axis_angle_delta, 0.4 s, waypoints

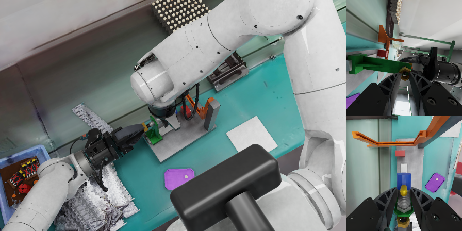R 353 -50 154, 1 -3 -100, -100 -8 -1, 24. L 349 15 157, 9 -100 0, 17 2 98, 25. Camera 37 84 1071, 31 -17 -93, -48 -88 0

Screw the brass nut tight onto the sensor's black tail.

right rotation: 0.79 0.38 -0.48 0.4; gripper: 1.8
left position: -0.1 -0.6 0.0; rotation: -0.48 0.86 -0.16 0.4; gripper: 2.0
